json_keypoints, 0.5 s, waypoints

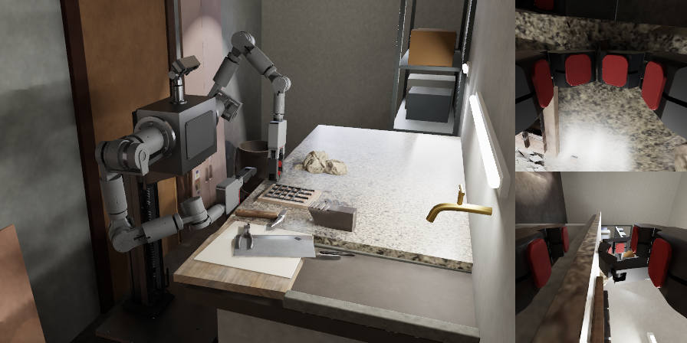R 233 195 10, 7 100 0, 0 0 100, 106. L 315 284 -13, 2 -15 -99, -4 99 -15, 0. Camera 936 -1679 798, -32 88 -34, 94 34 0
{"right": {"points": [224.5, 75.0, 10.5, 233.0, 194.4, -53.0, 233.6, 194.9, 73.0]}, "left": {"points": [312.2, 301.9, 106.0, 314.1, 293.5, -14.1, 314.9, 273.8, -11.1]}}

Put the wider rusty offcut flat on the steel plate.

{"right": {"points": [224.6, 74.8, 10.3, 233.1, 194.3, -53.1, 233.6, 194.8, 72.8]}, "left": {"points": [311.6, 301.8, 106.8, 313.1, 293.5, -13.3, 314.0, 273.7, -10.3]}}
